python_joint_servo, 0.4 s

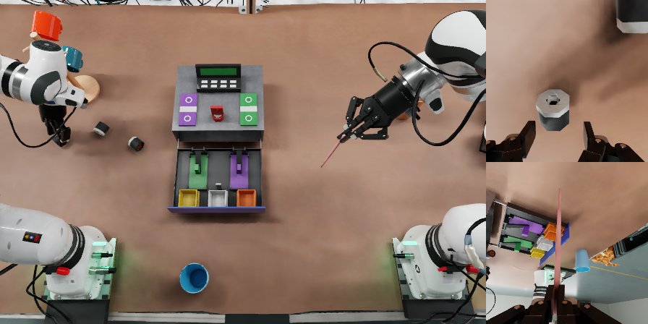R joints -3 -31 21 -152 61 96 52, 237 -220 319, -38 68 -63, -87 -50 -1, 7. L joints -10 17 19 -140 26 134 29, 367 670 48, -37 32 -87, -67 -75 1, 59. Camera -99 22 1033, 36 1 -93, 0 -100 -1
right.servo_j([-0.045, -0.533, 0.366, -2.651, 1.058, 1.684, 0.903])
right.gripper.move(0.007)
left.servo_j([-0.175, 0.291, 0.333, -2.451, 0.446, 2.345, 0.513])
left.gripper.move(0.059)

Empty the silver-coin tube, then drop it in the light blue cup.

right.gripper.move(0.000)
left.servo_j([-0.163, 0.378, 0.327, -2.414, 0.429, 2.402, 0.511])
left.gripper.move(0.058)
